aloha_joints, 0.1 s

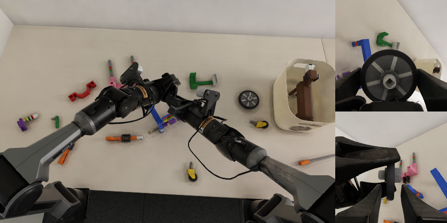R joints 42 85 -37 -8 -27 56, 302 1 220, 66 69 -30, 30 -61 -73, 27. L joints -41 88 -63 -13 24 -56, 332 21 220, 53 -49 -70, 27 -68 68, 80. Camera -3 0 878, 37 2 -93, 6 -100 0
[-0.709, 1.544, -1.101, -0.223, 0.419, -0.972, 0.84, 0.734, 1.475, -0.646, -0.138, -0.478, 0.983, 0.29]

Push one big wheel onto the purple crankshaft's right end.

[-0.709, 1.544, -1.101, -0.223, 0.419, -0.972, 0.41, 0.734, 1.476, -0.646, -0.137, -0.478, 0.983, 0.24]
